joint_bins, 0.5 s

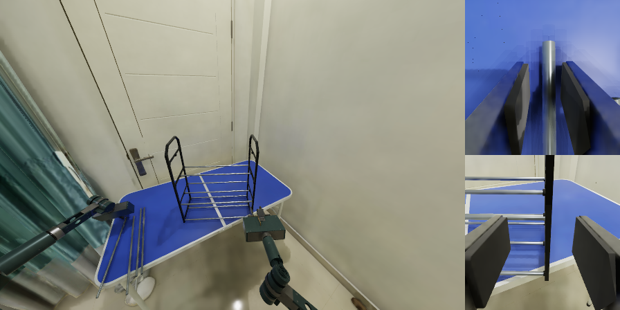R joints -87 85 34 -108 124 -61 -118, 534 -112 190, 96 8 -26, 8 -100 -1, 40. L joints -104 -47 112 -85 -30 65 -39, 624 665 18, 39 15 -91, 37 -93 0, 19. Torso joints 56. Base. Camera 99 -1 730, 88 0 -47, 0 -100 0

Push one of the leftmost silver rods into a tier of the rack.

128 128 128 128 128 128 128 129 128 127 129 130 128 126 129 56 128 128 128 128
